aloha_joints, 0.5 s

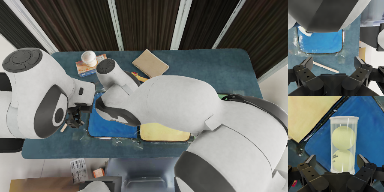R joints 32 24 10 -115 -9 139 139, 458 143 109, 2 -3 -100, -70 72 -3, 85. L joints 0 -42 -1 -154 1 113 45, 330 252 315, 2 2 -100, -100 2 -1, 85. Camera 144 13 877, 41 1 -91, 1 -100 -1
[-0.004, -0.730, -0.009, -2.688, 0.020, 1.974, 0.791, 1.00, 0.555, 0.425, 0.171, -2.009, -0.163, 2.418, 2.418, 1.00]

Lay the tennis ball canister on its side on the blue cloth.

[-0.004, -0.730, -0.009, -2.688, 0.020, 1.974, 0.791, 1.00, 0.504, 0.307, 0.195, -2.102, -0.091, 2.398, 2.331, 1.00]
